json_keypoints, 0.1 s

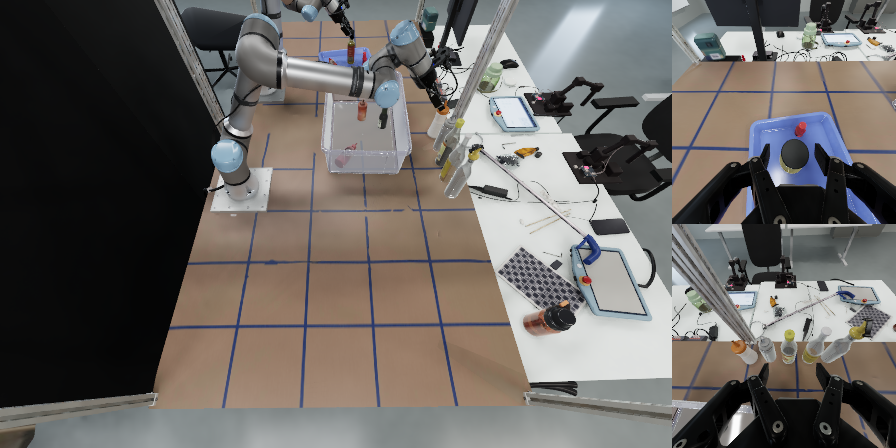R 823 -212 332, 64 0 -77, 1 -100 0, 75. L 523 651 162, 65 1 -76, 1 -100 0, 68. Camera 436 -1116 995, -1 49 -87, 100 0 -1
{"right": {"points": [746.8, -212.3, 424.2, 822.8, -164.3, 331.5, 824.0, -259.3, 332.0]}, "left": {"points": [445.4, 650.2, 253.3, 523.2, 606.7, 161.6, 522.4, 695.1, 161.7]}}

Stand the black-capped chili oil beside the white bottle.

{"right": {"points": [746.9, -212.3, 424.2, 822.7, -164.2, 331.5, 823.9, -259.4, 332.0]}, "left": {"points": [445.4, 650.2, 253.4, 523.0, 626.6, 161.6, 522.6, 675.3, 161.7]}}
